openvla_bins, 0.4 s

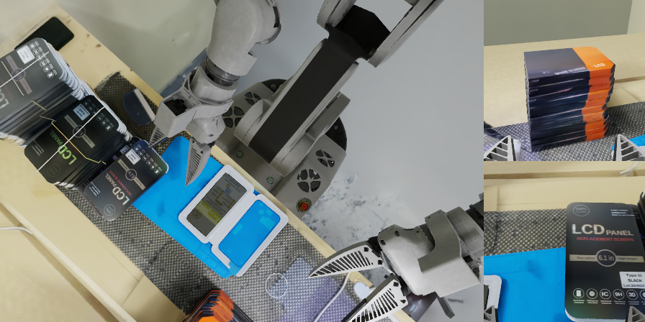R -149 2 623, -47 58 66, -70 -70 12, 103. L 152 228 490, -75 56 33, -55 -82 14, 82. Base. Camera 702, 0 -17 -99

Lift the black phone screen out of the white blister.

164 143 122 133 132 122 219 128 128 128 128 128 128 179 128 128 128
